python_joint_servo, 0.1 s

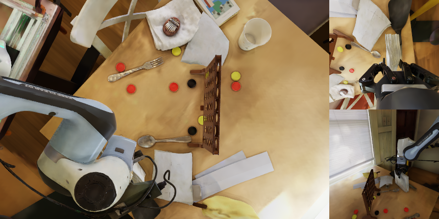R joints -9 18 1 -122 -2 139 -150, 569 -81 132, 0 0 -100, -59 -81 0, 49. Camera 626 81 921, -2 4 -100, 91 42 0
arm.servo_j([-0.160, 0.310, 0.021, -2.124, -0.029, 2.433, -2.622])
arm.gripper.move(0.049)

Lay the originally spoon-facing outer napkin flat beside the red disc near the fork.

arm.servo_j([-0.159, 0.218, 0.023, -2.112, -0.024, 2.327, -2.620])
arm.gripper.move(0.048)
